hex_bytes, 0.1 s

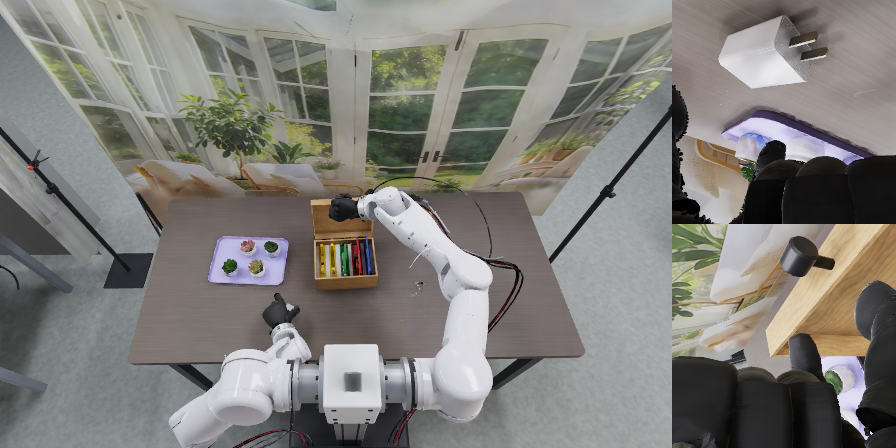R -8 1081 825, -5 88 48, 99 10 -8, 35, tips 6 -118 198, 10 -168 194, -2 -123 118, 10 -123 107, 24 -120 99. L -210 1307 543, 34 71 62, -87 0 49, 57, tips -38 105 201, -32 175 200, -28 122 116, -12 121 111, 6 120 103. Camera 1365, -2 82 57, 100 2 0

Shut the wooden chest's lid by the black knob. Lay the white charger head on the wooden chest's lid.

8608087EA80685174197F800800800800800800800800800800800800800800800800800800800800800583800800800800800800800800800800800800800800800
